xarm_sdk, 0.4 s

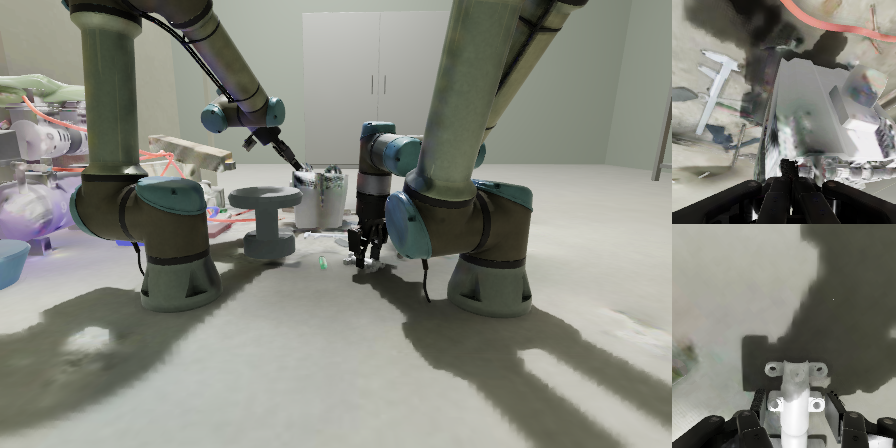R 177 -76 13, 5 6 -100, -78 63 0, 54. L 539 140 208, 24 -60 -76, 93 37 0, 1. Camera -682 -33 319, 97 4 -24, 4 -100 0
right.set_servo_cartesian([177.1, -75.7, 13.5, 179.9, 4.6, -129.0])
right.set_gripper_position(527)
left.set_servo_cartesian([538.8, 139.7, 208.1, 179.6, 40.2, 111.3])
left.set_gripper_position(5)

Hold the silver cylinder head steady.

right.set_servo_cartesian([177.0, -75.8, 28.1, 179.8, 4.5, -129.0])
right.set_gripper_position(132)
left.set_servo_cartesian([538.9, 139.8, 205.9, 179.9, 40.1, 111.4])
left.set_gripper_position(0)
